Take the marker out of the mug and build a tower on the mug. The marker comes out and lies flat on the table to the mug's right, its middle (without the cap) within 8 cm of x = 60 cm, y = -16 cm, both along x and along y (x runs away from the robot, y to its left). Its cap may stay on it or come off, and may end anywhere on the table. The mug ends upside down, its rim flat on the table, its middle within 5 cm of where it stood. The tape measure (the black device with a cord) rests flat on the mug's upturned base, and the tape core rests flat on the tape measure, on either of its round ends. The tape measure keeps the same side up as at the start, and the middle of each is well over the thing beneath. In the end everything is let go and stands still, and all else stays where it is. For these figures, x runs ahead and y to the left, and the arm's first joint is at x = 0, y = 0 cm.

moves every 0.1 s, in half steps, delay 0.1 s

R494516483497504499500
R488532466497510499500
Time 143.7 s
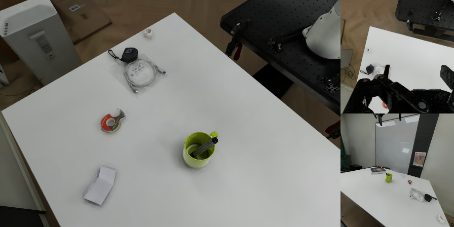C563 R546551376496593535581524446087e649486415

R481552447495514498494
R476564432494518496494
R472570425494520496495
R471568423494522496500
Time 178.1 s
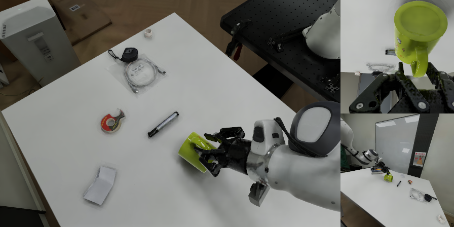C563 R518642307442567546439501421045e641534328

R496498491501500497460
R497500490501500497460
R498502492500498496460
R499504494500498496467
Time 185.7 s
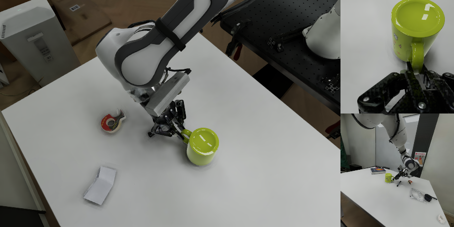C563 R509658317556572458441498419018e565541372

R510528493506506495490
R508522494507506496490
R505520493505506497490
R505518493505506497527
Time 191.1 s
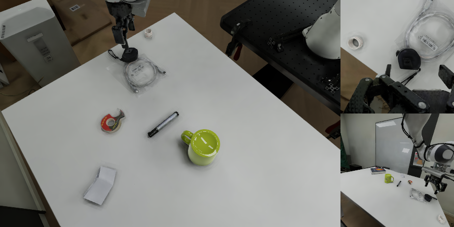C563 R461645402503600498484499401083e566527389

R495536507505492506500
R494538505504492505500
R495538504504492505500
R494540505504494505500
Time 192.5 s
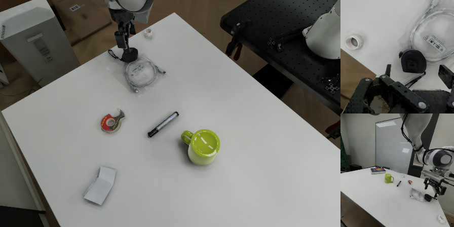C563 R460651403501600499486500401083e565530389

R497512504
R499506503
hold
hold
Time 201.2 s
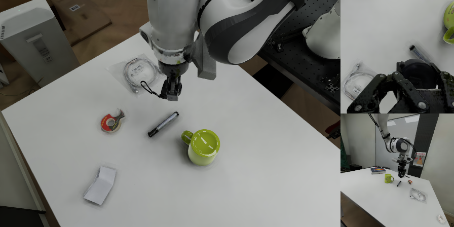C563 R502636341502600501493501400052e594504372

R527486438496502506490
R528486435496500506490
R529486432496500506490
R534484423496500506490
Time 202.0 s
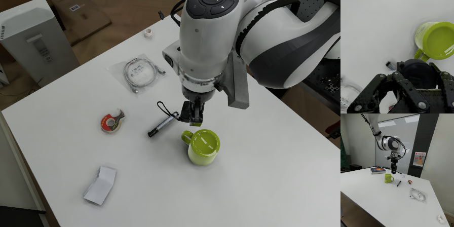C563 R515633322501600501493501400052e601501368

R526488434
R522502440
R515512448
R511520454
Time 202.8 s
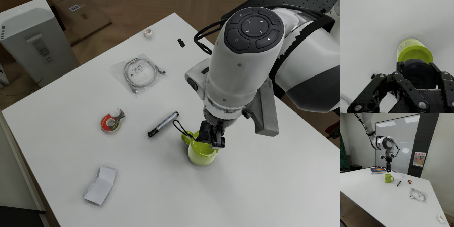C563 R525634309501600501493501400052e604501365

R486530476
R486530476
R485530474
R485530474
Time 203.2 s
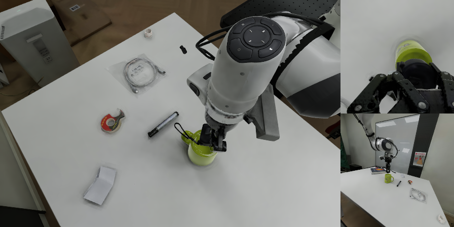C563 R526637309500600501493501400052e604502364

R485526474
R484520477
R482516477
R481512478
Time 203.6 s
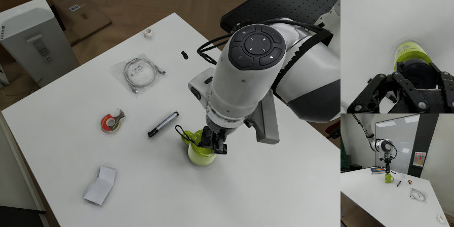C563 R527639308500600502493502400052e603503363

R481512478
R481512478
R481512478
R482510482
R486508485
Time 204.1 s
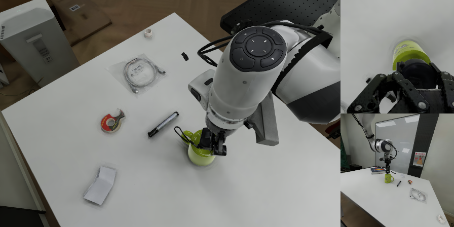C563 R526639307499600501493501400052e603504362

R488504490
R492502493
R492500493
R493498495
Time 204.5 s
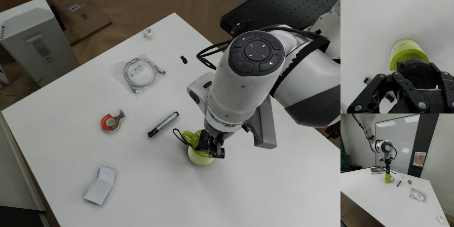C563 R525640306498600500492500400052e603505361

R496500495
R496500497
hold
R496500497
R496500497
hold
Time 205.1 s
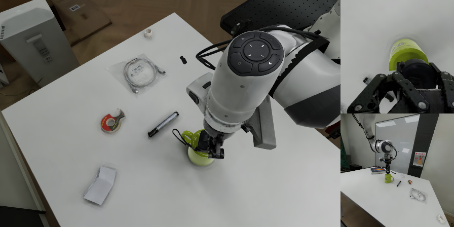C563 R524640306498600500492500400052e602505361

hold
hold
hold
hold
hold
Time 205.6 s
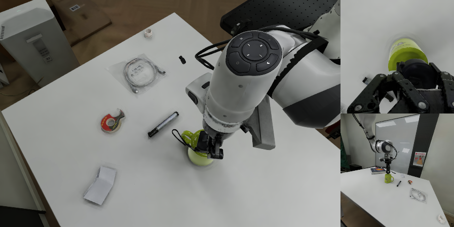C563 R524640305498600500492499400052e602505361

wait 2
R506504508
R512510514
R512516516
R513520514
R510522511
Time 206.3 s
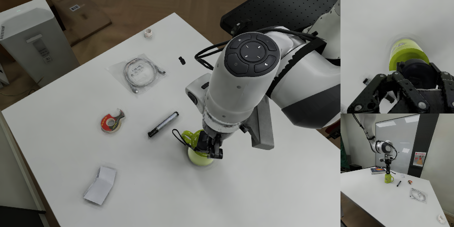C563 R525642306499600500491500400052e601506361

R509524509
R506516508
R506510508
R506504508498496501525
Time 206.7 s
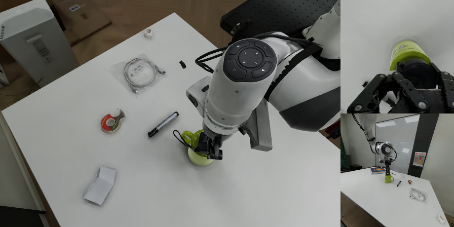C563 R525644306499600500491500400052e601506360

R506504508498496501525
R506504508498498501525
R506504508500498500519
R506504508500498500509
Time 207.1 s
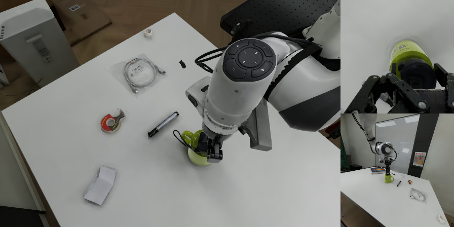C563 R525644306499600500491500400077e601506360

R506504508
R506504508
R506504508
R506504508
R508504507
R505502506
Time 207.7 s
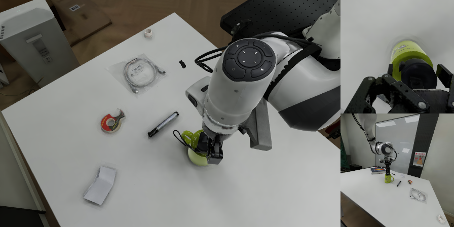C563 R525645307499600500492500400077e601506360

R504500505
R504474503
R504450503
R495416522
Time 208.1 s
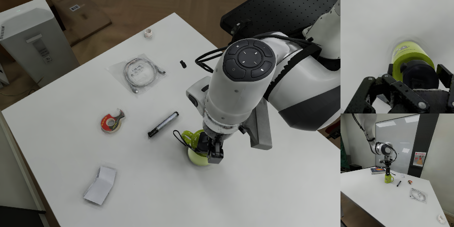C563 R525644307499600500492500400077e601505361

R488390544
R484408577
R481438598
R483472611
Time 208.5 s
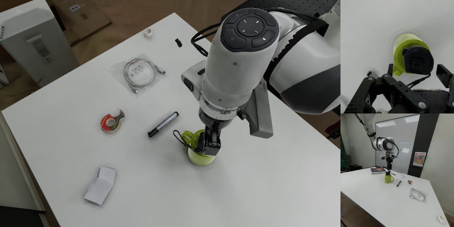C563 R520632312498600497491497400077e603502366

R494490588505498497500
R492496584505498497495
R489496583504496498495
R482494591
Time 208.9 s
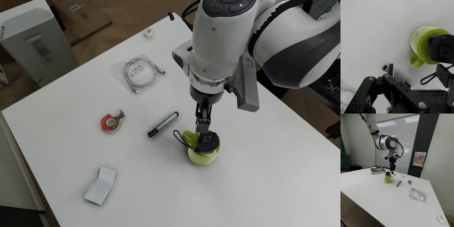C563 R517633324500600499492499400072e602500371

R487492573
R483490575
R481492576
R478494587
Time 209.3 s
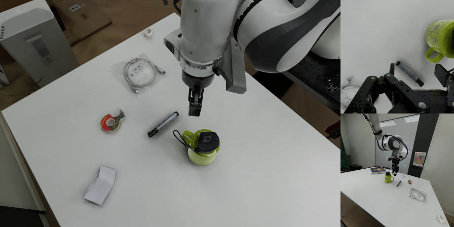C563 R513634335500600499492499400072e600499374

R484492568
R483492571
R480492572
R476494583
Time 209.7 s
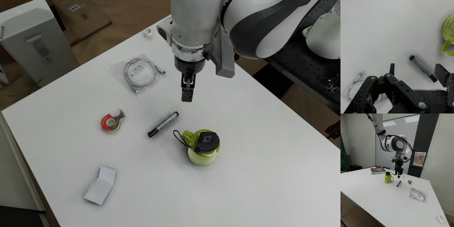C563 R509635346500600500493500400072e598499377

R483492566
R482494569499500503494
R481496570499500503494
R474498579499500503495
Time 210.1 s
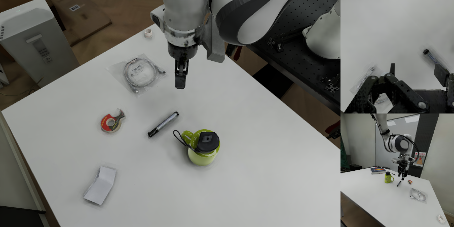C563 R505636357500600500493500400066e596499380

R482498562
R477500567
R474502570
R469506582
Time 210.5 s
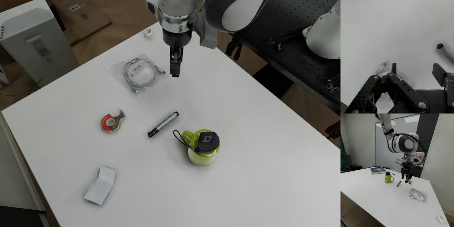C563 R501636367500600499493499400066e594499383

R473506564
R470508566
R465508569
R456508579
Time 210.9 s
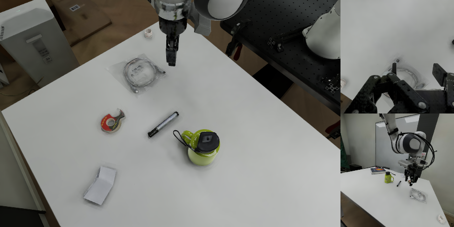C563 R499637378500600499492499400066e592500386

R461506561
R459506567503500501495
R458508569503500501495
R454508578
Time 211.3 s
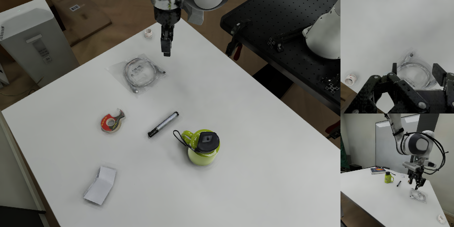C563 R495638388499600499492499400063e589501388

R462506563
R461506566
R460506569
R456508579
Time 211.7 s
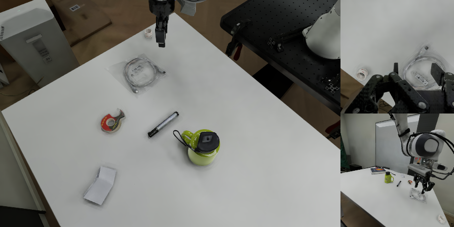C563 R489639399498600499492499400061e585504391

R465506561
R465506566
R464506567
R459506576
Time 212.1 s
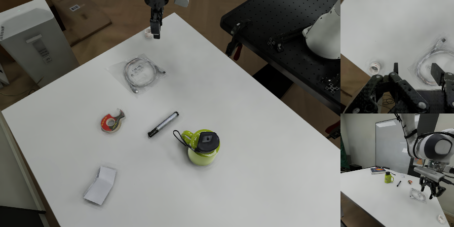C563 R485640410497600500492499400061e582506394

R467504561
R465508564500498496494
R464510567500498496494
R458512574500498496495
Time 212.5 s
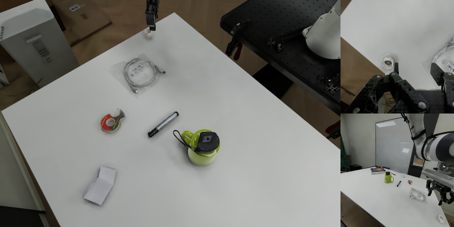C563 R481642421497600500492500400055e578510397

R466510557
R469526546
R473536531
R476542523
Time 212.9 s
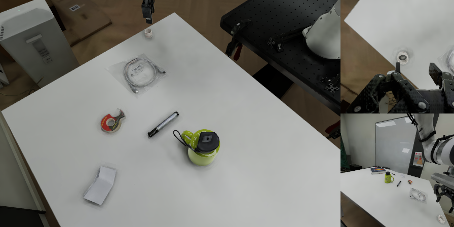C563 R477644431497600500492500400055e574514401

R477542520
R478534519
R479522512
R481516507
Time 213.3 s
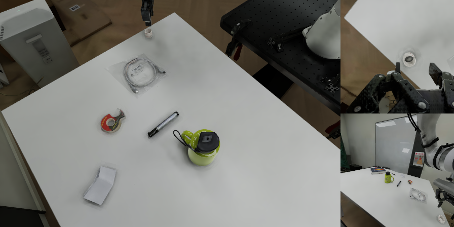C563 R476650433499600500492500400055e571518402

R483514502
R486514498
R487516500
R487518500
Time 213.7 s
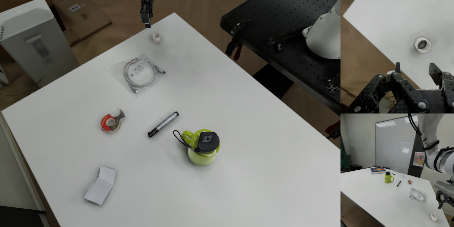C563 R476653434499600500492500400055e569520402

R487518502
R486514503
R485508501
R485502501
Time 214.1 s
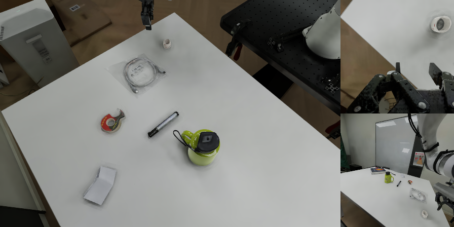C563 R476655434500600499492499400055e568522403

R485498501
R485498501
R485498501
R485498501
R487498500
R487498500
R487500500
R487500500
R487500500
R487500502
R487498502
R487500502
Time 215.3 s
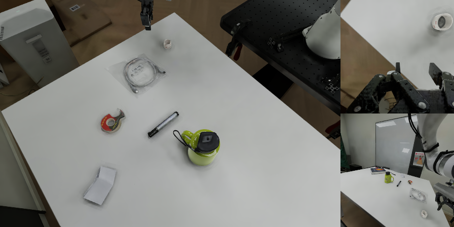C563 R476655434500600500492500400055e568522403

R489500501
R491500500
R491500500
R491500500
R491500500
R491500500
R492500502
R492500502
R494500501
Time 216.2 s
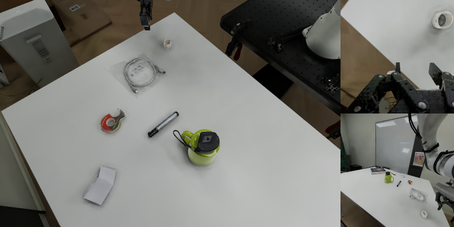C563 R475655434499600500493500400055e568522403

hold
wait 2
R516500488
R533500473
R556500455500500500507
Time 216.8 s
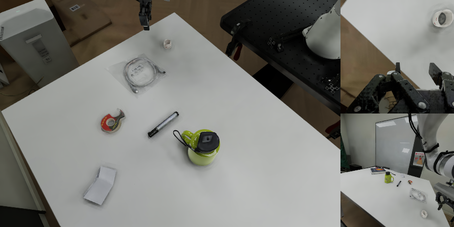C563 R474656433499600500493500400055e568522402

R578496442500502500507
R574488446499502498506
R583480442499502498505
R589476441500504500505
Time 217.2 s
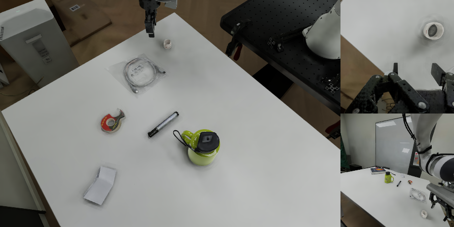C563 R481658427499600500495500400062e570520400

R578476451500506500505
R576494454500506500500
R571510459500506500500
R558526469500506500500
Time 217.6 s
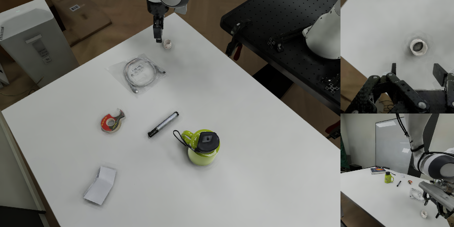C563 R487659421499600500495500400067e572516397

R546534480500506500500
R532530489
R521528497
R515526499
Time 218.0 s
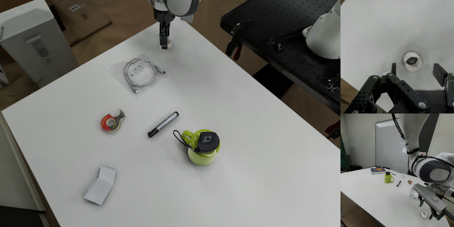C563 R492664418499600499494499400067e572517396

R513526500
R512518501
R509510500
R506504499
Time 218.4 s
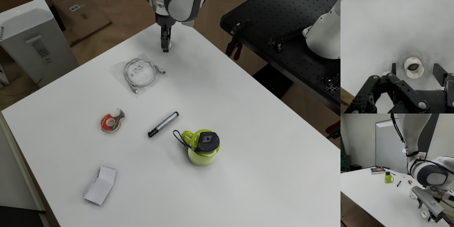C563 R493668418499600500493499400067e571518397

R504500500
R504498500
R506498499
R506498499
R506498499
R506498499
R506498499
R506498499500502500460
R506498499500502500460
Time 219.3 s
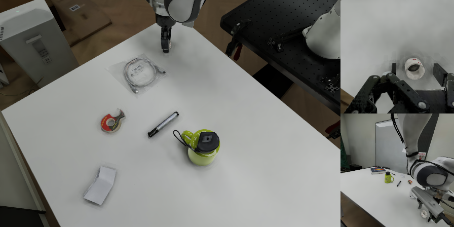C563 R493668418499600499493499400064e571519397

R506498499500502500460
R506498499500502500460
R504496498500502500460
R504496498500502500466
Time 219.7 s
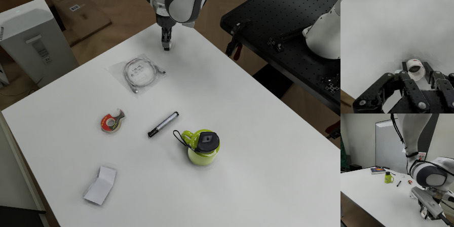C563 R493668418499600500493499400030e571518397

R504496498499500498470
R502496499499500498470
R502496499500500500470
R502496499
R502496499
R502496499
R502496499
R502476499
R504456498
R505426493
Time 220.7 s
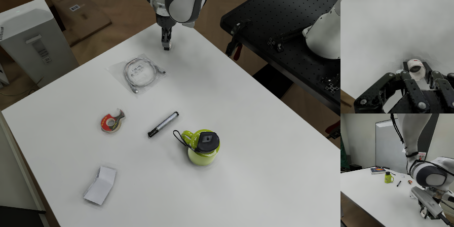C563 R493667418498600499493499400030e572517397

R510402488
R517384480
R524374472501500493490
R529390473501500493490
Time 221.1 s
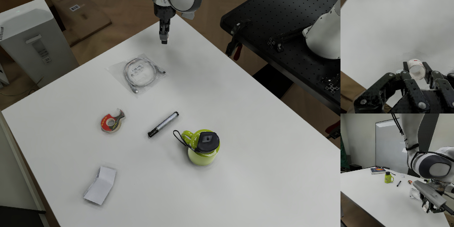C563 R491654416496600499492499400030e577511397

R530410479501500493490
R529444490503500492490
R526470498503498492490
R522488505503498492490
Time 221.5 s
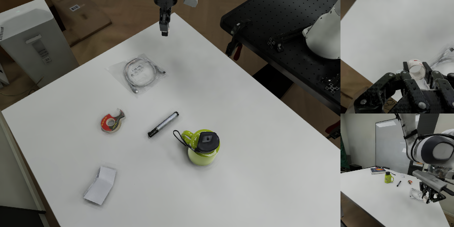C563 R493643412496600498492498400030e584504396

R518494505504498494490
R516494506504498494490
R512492505504498494490
R509490505504498494490
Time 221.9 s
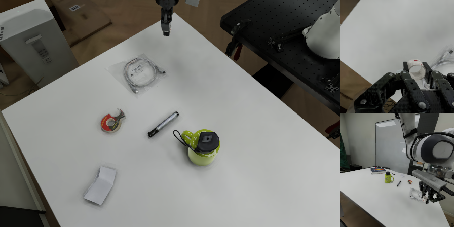C563 R494644413497600498492498400030e584504396

R509490505504498494490
R509490505504498494490
R509490505504498494490
R509490505504498494490
R506490504
R503492501
R500494500
